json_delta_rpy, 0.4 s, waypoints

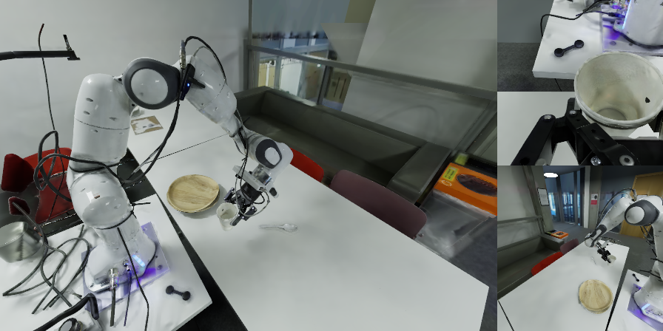R 317 -145 166, -85 -5 -53, -6 100 0, 65. Camera 98 -564 771, 47 63 -61, 81 -59 2

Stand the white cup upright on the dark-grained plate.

{"arm": {"position": {"x": -10.6, "y": 178.4, "z": -6.3}, "rotation": {"roll": 0.0, "pitch": 0.0, "yaw": -20.4}}}
